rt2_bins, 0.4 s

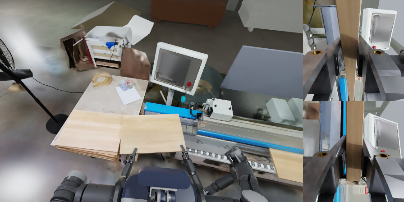R 412 -187 161, 93 37 0, 0 0 100, 16. L 353 171 161, 97 -26 -1, 2 0 100, 15. Camera -54 42 1288, 63 3 -78, 8 -100 2

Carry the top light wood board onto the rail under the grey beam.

0 124 113 129 127 129 117 255 141 115 127 128 128 117 255
